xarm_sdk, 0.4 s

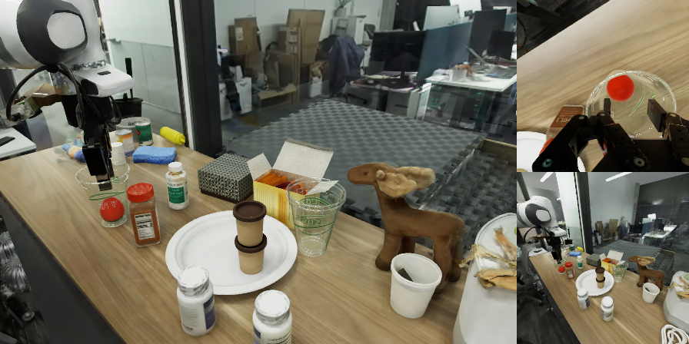R 530 279 92, 1 0 -100, 50 87 1, 46. Camera 304 -337 392, 65 62 -44, 69 -72 -1
arm.set_servo_cartesian([529.9, 278.6, 92.0, 179.7, 0.6, 150.3])
arm.set_gripper_position(467)

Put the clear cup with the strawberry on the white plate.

arm.set_servo_cartesian([525.9, 277.7, 107.5, 180.3, -0.2, 150.2])
arm.set_gripper_position(473)
